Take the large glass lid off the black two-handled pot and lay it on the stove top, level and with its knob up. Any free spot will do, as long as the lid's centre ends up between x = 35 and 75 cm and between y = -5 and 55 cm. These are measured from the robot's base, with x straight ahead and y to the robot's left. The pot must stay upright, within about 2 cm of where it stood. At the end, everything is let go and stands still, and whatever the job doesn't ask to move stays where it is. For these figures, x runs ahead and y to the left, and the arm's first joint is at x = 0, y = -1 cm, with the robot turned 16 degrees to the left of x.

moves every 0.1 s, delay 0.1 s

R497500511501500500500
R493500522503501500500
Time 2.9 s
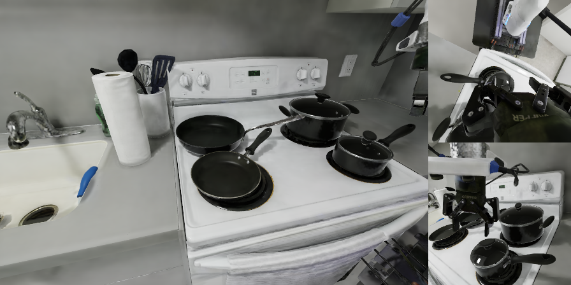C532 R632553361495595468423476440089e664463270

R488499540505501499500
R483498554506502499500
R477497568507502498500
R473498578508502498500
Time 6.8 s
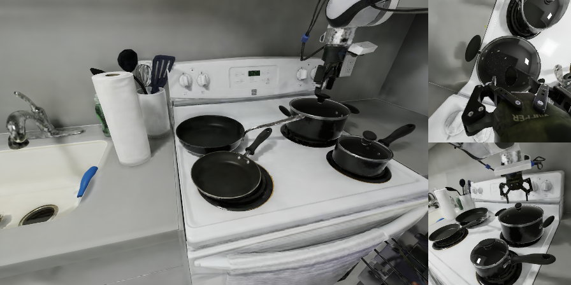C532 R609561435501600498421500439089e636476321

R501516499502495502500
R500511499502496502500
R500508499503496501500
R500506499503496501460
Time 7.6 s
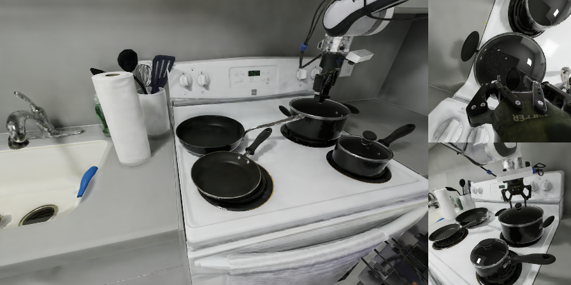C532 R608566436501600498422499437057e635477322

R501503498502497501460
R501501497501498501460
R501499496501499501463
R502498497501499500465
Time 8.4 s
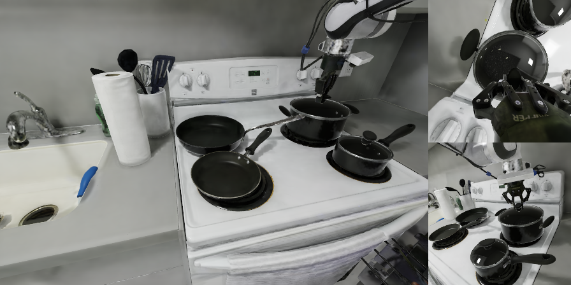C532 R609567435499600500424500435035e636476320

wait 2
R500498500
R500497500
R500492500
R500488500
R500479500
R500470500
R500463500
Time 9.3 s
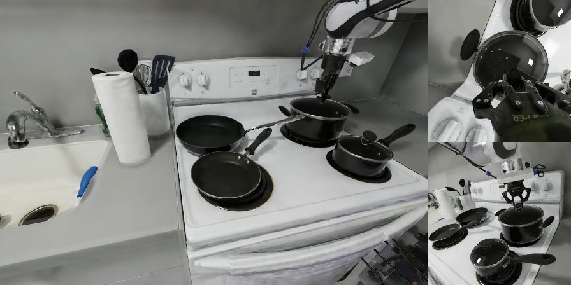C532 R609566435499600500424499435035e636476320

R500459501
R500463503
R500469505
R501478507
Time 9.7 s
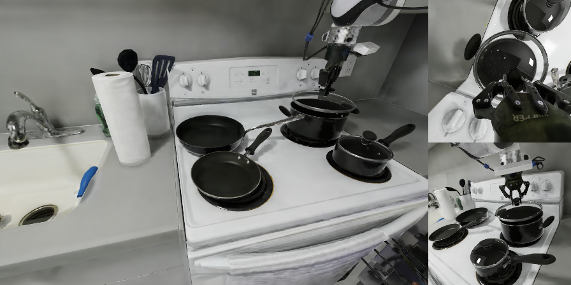C532 R608558434498600500424498435035e637474318

R501485507
R501489508
R501490508
R501490508
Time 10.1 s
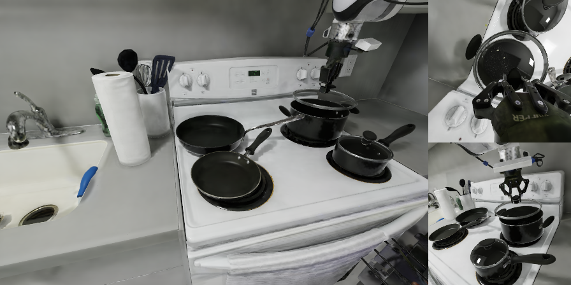C532 R608556433498600499424498435035e638474317

R501490508
R501491508
R501493509
R501497508
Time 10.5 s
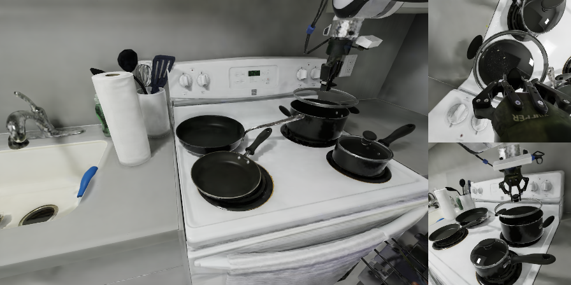C532 R609554434499600500424499435035e637474318

R501500506
R500502503
R500502501
hold
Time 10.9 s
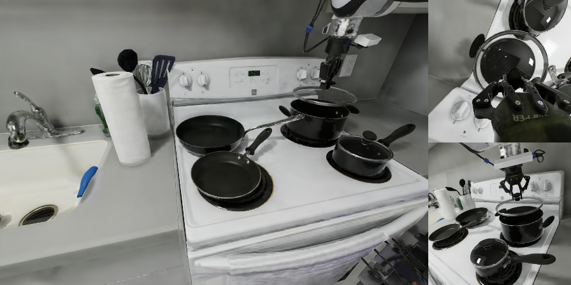C532 R609554436500600500424500435035e637475319

hold
R500499498
R500499498
R495498488
R490497479
R482495464
R475494451
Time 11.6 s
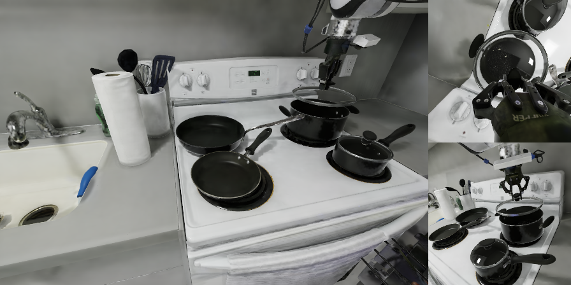C532 R607554434501600500423500436035e637474317

R469494436
R466495426
R465497420
R465499417
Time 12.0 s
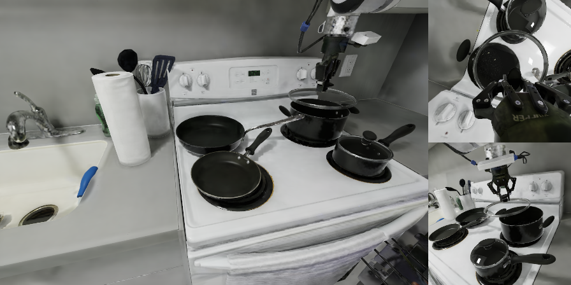C532 R598552421502600498423500436035e638470310

R465502417
R466504417502499502490
R467505418503499502490
R467505419503499502490
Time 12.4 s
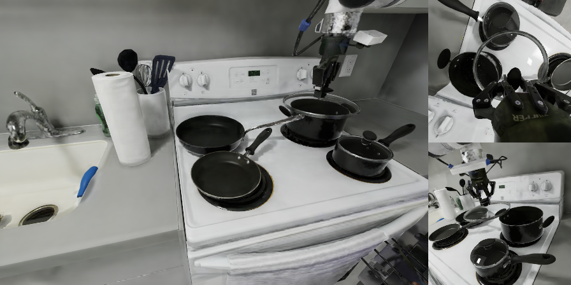C532 R585551397502600497423499436035e643465296

R468508420503499502490
R468510421503500502490
R471524428503500502490
R474536434503500502490
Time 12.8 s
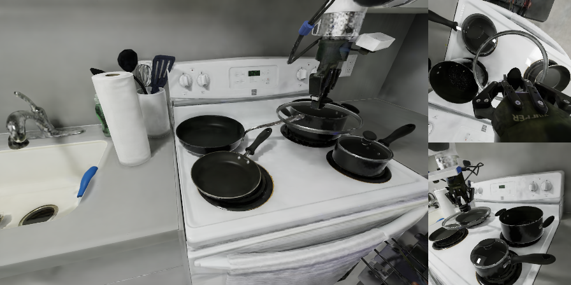C532 R573552376502600497423500436035e647462287

R484555453503499502490
R494570469
R502574485
R506573495
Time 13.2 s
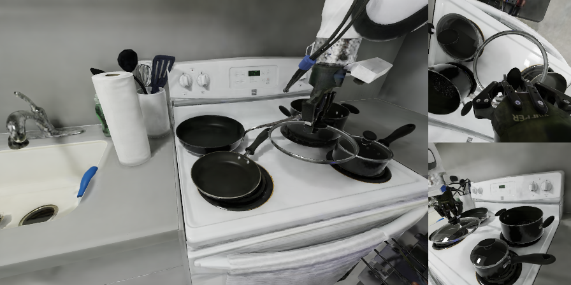C532 R569568365501600499424500435035e646462285

R506563500
R506555503
R507542504
R507533504
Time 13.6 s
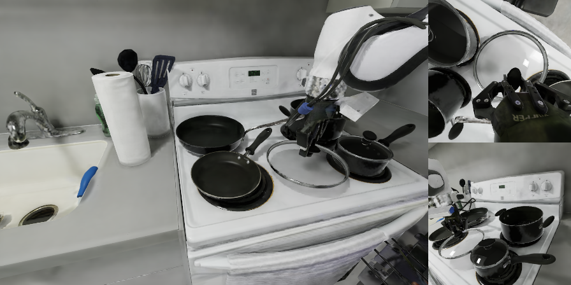C532 R570586366501600499423500436035e642463290

R506525502
R505520500
R504516498
R504514497
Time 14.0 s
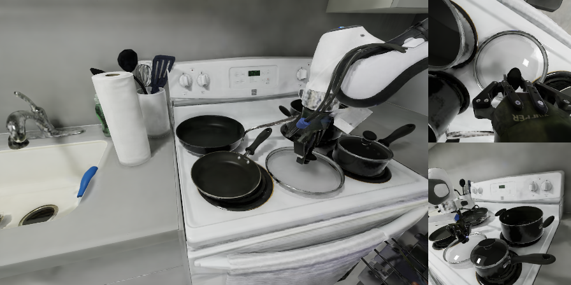C532 R570592367501600499423500437035e639464293

R504512496
R505510496
R505508496
R505506496
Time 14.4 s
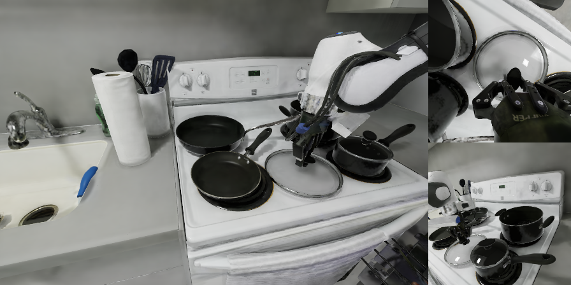C532 R570594367501600499423500437035e638465294

R505505496
R505504496
R505504496
R505503496
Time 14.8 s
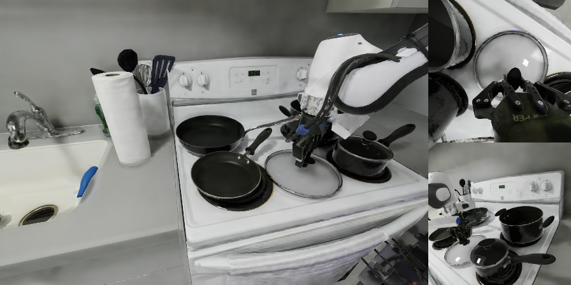C532 R570595367501600499423500436035e638465294

R504501497
R504500497
R504500497
R503500497
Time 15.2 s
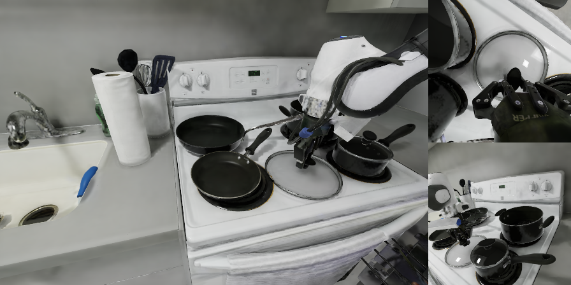C532 R571595367500600500424500435035e638465293

R502500498
hold
hold
hold
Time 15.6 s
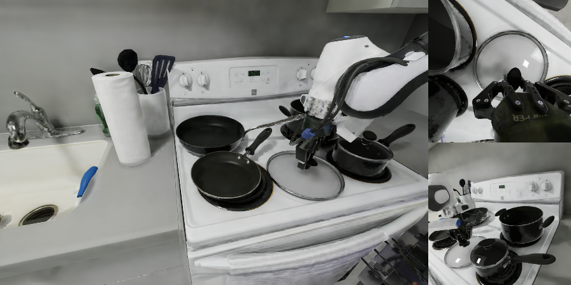C532 R571595366500600500424500435035e639464293

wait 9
R498501501
R498502501
R499502501499501500540
R499501501499501500540
R498499501499501500540
R499498500499501500540
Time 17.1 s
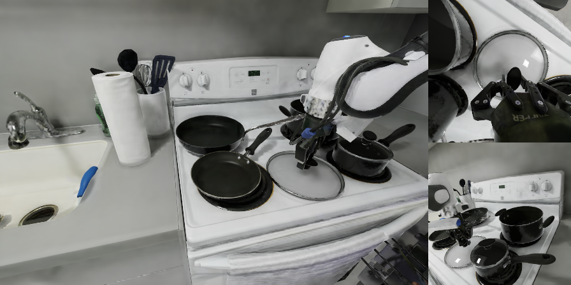C532 R571595367500600501424500435048e639464293

R500489498499501499536
R501481497498501499527
R502465496498501499518
R502453495498500499508
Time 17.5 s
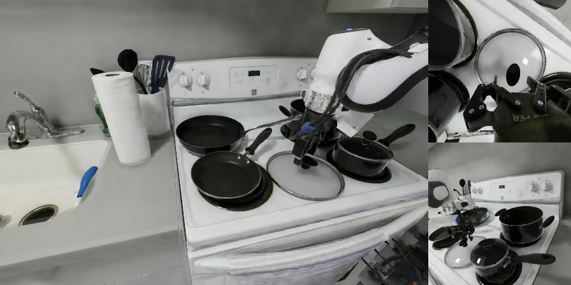C532 R570590368499600502424500435085e641464291

R503453495
R503458494
R503476494498500498500
R503492494497500498500
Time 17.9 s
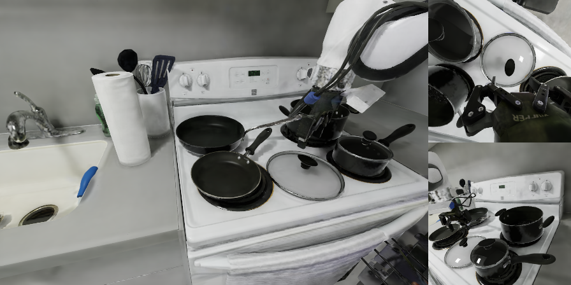C532 R570574368498600502424500435089e646462285

R502503495497500497500
R502508495497500497500
R501508496497500497500
R501508496497500497500
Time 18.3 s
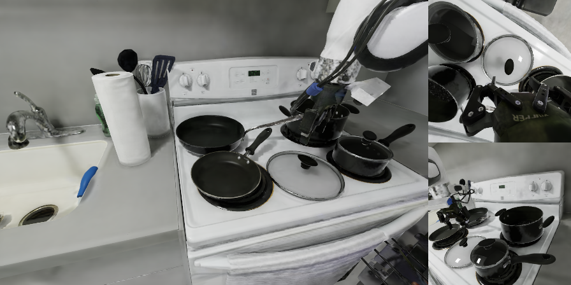C532 R571573367498600502424500435089e648462284

R500507497498500498500
R498506499
R497504500
R497501501
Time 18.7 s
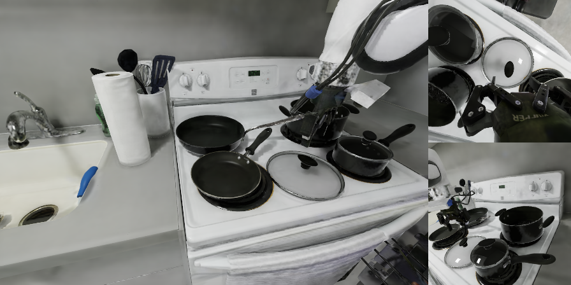C532 R572575366500600500424500435089e647462285

R498499501
R499498501
hold
hold
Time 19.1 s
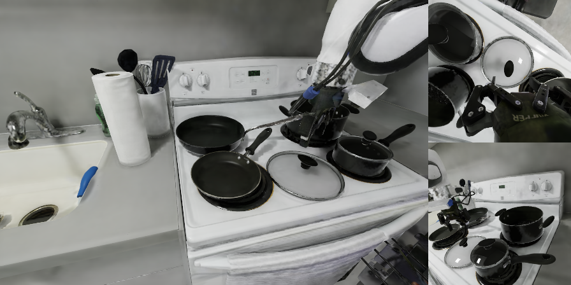C532 R571575367500600500424500435089e646462285

hold
hold
hold
hold
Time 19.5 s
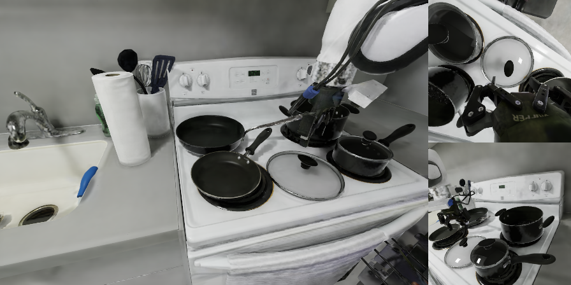C532 R571575367500600500424500435089e646462285

hold
hold
hold
hold
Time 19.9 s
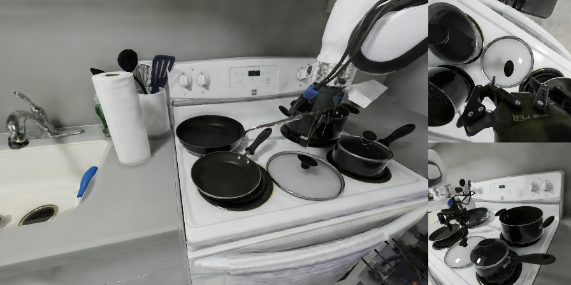C532 R571575367500600500424500435089e646462285

hold
hold
hold
hold
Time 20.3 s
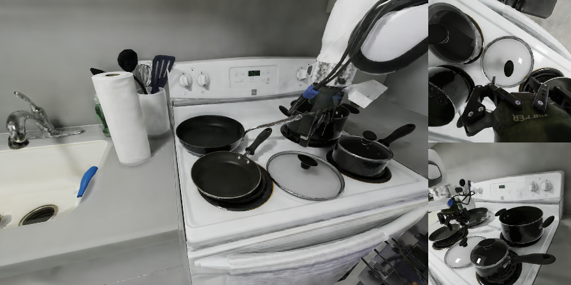C532 R571575367500600500424500435089e646462285

done
